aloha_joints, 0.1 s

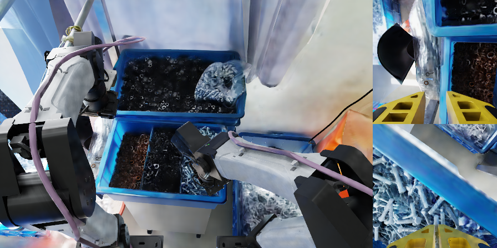R joints 41 78 35 -38 14 100, 192 -53 34, 27 -8 -96, -83 -52 -19, 3. L joints 8 89 71 -58 -7 12, 320 234 144, 22 15 -96, -5 -99 -16, 19. Camera -87 9 710, 55 0 -83, 0 -100 0
[0.133, 1.561, 1.243, -1.009, -0.119, 0.216, 0.20, 0.721, 1.362, 0.611, -0.666, 0.240, 1.738, 0.03]

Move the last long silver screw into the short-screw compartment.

[0.133, 1.561, 1.243, -1.009, -0.119, 0.216, 0.20, 0.721, 1.362, 0.611, -0.664, 0.241, 1.737, 0.24]
